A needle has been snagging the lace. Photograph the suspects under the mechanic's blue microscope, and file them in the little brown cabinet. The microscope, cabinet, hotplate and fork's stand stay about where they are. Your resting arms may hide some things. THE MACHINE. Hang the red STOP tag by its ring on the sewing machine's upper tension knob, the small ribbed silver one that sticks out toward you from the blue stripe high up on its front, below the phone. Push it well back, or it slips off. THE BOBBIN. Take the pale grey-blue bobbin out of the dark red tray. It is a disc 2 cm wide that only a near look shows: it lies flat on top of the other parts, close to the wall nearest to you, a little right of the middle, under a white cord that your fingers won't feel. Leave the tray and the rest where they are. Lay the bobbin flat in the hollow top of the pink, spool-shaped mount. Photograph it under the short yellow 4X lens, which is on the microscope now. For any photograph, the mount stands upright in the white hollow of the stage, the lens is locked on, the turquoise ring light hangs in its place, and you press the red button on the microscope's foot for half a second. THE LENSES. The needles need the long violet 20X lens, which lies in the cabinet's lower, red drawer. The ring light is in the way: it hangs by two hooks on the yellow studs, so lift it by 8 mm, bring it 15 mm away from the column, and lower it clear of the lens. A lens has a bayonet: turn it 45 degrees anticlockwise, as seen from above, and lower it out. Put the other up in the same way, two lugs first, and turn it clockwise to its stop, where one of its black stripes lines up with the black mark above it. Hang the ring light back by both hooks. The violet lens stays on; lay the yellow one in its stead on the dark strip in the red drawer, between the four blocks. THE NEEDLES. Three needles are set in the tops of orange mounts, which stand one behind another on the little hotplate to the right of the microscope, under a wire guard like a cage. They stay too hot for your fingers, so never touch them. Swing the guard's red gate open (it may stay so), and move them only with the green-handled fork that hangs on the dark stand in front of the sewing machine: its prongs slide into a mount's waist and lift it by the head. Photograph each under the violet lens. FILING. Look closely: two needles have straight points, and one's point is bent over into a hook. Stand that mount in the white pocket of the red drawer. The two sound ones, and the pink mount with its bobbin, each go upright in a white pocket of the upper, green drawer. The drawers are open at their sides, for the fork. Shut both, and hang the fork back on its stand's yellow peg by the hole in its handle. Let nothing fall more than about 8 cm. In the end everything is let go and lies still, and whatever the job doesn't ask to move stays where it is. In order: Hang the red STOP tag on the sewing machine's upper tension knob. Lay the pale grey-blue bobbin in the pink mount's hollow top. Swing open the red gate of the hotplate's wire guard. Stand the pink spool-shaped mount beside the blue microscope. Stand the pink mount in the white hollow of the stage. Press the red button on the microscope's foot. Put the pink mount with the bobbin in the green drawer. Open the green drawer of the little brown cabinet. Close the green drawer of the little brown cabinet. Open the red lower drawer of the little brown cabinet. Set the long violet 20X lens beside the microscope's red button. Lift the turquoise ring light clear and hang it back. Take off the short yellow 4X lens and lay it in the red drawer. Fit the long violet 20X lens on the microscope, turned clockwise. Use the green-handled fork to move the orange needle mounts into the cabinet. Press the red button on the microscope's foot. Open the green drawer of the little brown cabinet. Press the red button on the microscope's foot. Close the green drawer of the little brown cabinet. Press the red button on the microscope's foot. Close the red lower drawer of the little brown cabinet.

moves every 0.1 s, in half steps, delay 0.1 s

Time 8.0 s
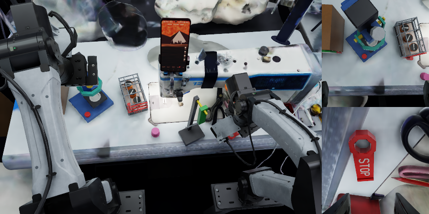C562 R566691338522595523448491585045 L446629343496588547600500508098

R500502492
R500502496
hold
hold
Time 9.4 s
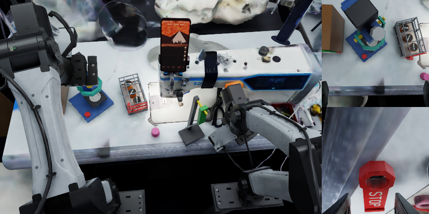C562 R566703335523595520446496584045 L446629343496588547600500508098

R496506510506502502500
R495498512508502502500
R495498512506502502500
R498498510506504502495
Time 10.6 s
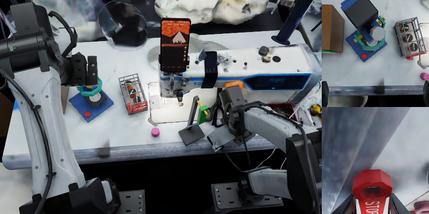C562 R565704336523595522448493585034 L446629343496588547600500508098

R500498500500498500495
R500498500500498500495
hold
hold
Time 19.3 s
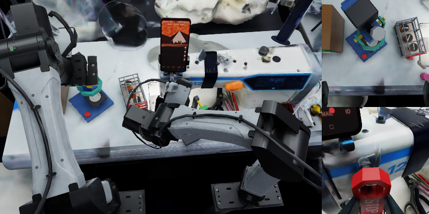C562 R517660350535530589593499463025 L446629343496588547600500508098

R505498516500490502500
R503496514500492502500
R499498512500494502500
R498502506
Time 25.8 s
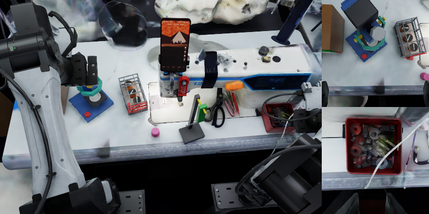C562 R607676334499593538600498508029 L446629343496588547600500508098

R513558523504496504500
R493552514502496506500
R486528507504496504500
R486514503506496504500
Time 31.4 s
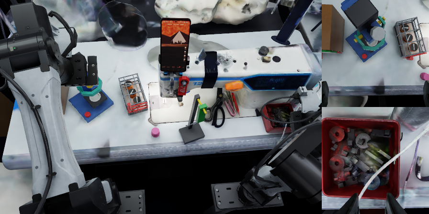C562 R610688339498592540600498510029 L446629343496588547600500508098

R499536512498500502500
R500526508
R504516506
R506508506
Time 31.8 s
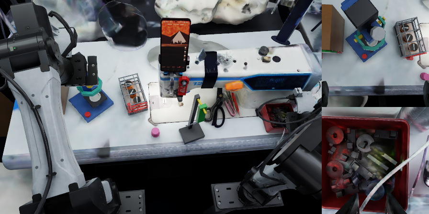C562 R609692340496592539599500510029 L446629343496588547600500508098

R506508504
R504508504
R504508502
R502504500
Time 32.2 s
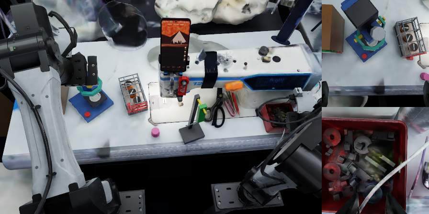C562 R609692341497592539600499510029 L446629343496588547600500508098

hold
hold
hold
R504506504502500498500
R508510510
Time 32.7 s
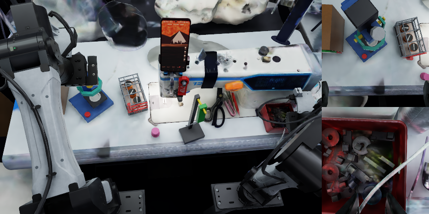C562 R610693341497592539600499510029 L446629343496588547600500508098

R504516510
R498518508500500500500
R496512506
R500504504
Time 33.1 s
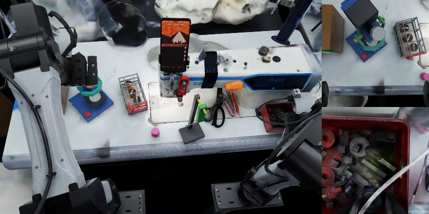C562 R609696342497592539600499510029 L446629343496588547600500508098

R502500504
hold
hold
hold
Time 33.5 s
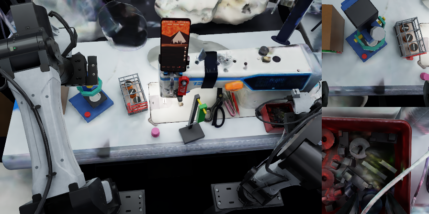C562 R610696342497592539600499510029 L446629343496588547600500508098

R500500502500500500495
R500500500500500500495
hold
hold
hold
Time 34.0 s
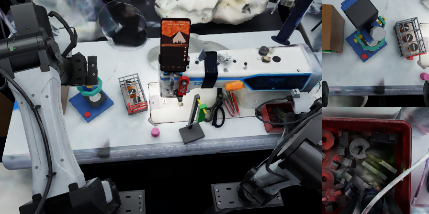C562 R609696342497592539600499510024 L446629343496588547600500508098

hold
R500500500500500500495
R500500500500500500495
R500500500500500500495
R500500500500500500495
R500500500500500500495
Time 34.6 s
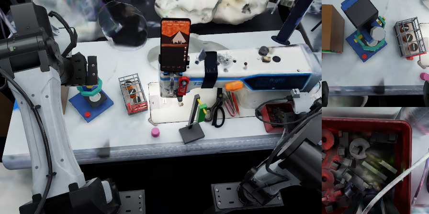C562 R609696342497592539600499510019 L446629343496588547600500508098

R500500500500500500495
R500500500500500500508
hold
hold
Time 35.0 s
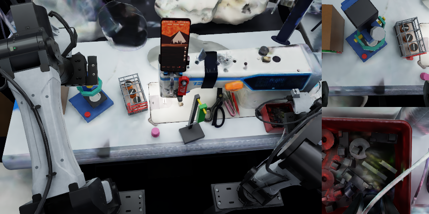C562 R609696342497592539600499510019 L446629343496588547600500508098

hold
L501502512512506501500
L503506526524512503500
L515524529536520504500
L521532529546528504500
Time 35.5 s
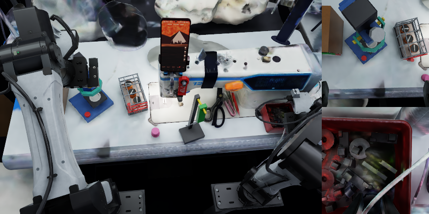C562 R609696342497592539600499510019 L447632344497587550600500506098

L533548526554532503500
L539556530560534503500
L550566536562530503500
L554566543564528505500
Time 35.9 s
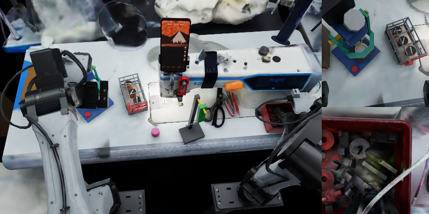C562 R609696342497592539600499510019 L453650341505575565600499493098

L566564551562524501500
L575560558558520497500
L578554550544518494460
L572550540530514491460
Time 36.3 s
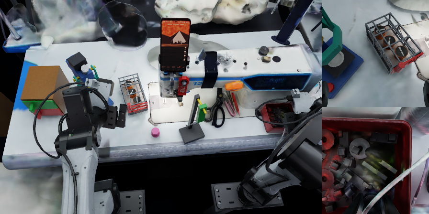C562 R609696342497592539600499510019 L463668343514564575598501481089

L551526530522508493460
L535514526516504495476
L517496521514500497485
L507486518514500497500
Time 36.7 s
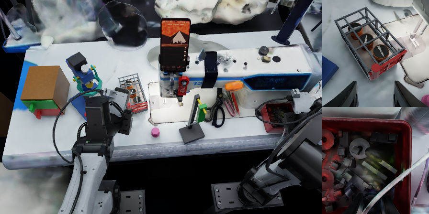C562 R609696342497592539600499510019 L472677345522560577596499473037

L501484514510498498500
L502488510508498498500
L502492506506498498500
L502494506
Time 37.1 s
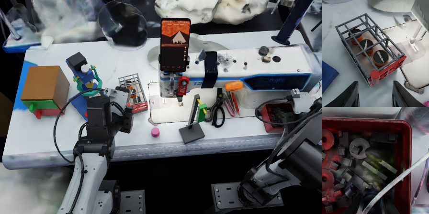C562 R609696342497592539600499510019 L473676346522557579596500474036

L502496504
L502496502
hold
hold
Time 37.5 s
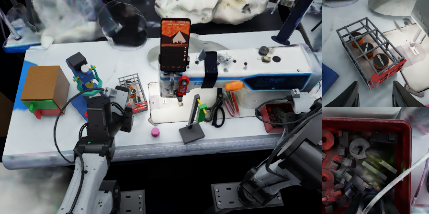C562 R609696342497592539600499510020 L473675347522555580597499474036

hold
hold
L499498514506500500500
L501494528512500501500
L502510534512500501500
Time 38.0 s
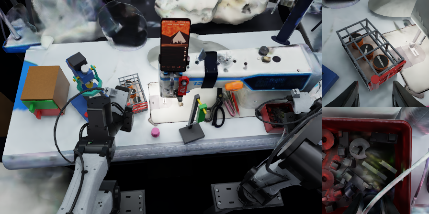C562 R609696342497592539600499510020 L473675348522554581597500474036

L504522534508500500500
L507538524500500500500
L507540516496500500500
L504522510
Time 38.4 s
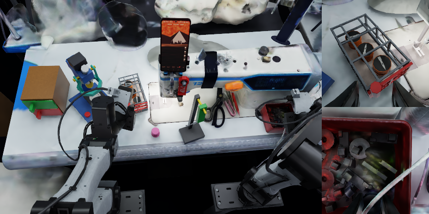C562 R609696342497592539600499510020 L474682351522555580596500473036

L500508508
L498494508504500500495
L498496506502500500495
L498500502500500500495
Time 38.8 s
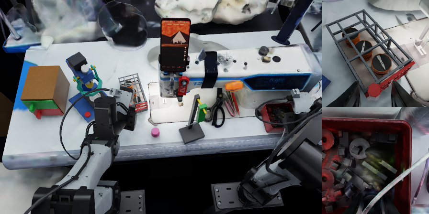C562 R609696342497592539600499510020 L475684352522555580596499473032

L498502502500500502495
L498502502500500502495
L498502502500500502495
L498500502500500500495
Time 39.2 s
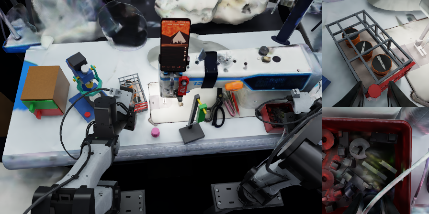C562 R609696342497592539600499510020 L475684352522555580596499473026

L500498502500500500495
hold
hold
hold
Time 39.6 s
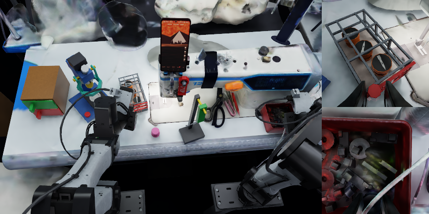C562 R609696342497592539600499510020 L475684352522556580596499473021

hold
L500498500500500500495
L500498500500500500495
L500498500500500500495
L500498500500500500495
L500498500500500500495
